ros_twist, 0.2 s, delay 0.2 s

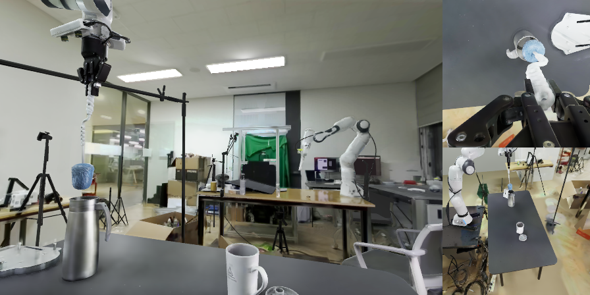R 534 340 567, -1 1 -100, 0 100 1, 23. Camera 92 -317 344, 91 41 8, 41 -91 1

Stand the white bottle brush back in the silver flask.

twist: {linear: {x: 0.026, y: 0.001, z: -0.123}, angular: {x: 0.00, y: 0.00, z: 0.00}}
gripper: {position: 0.000}
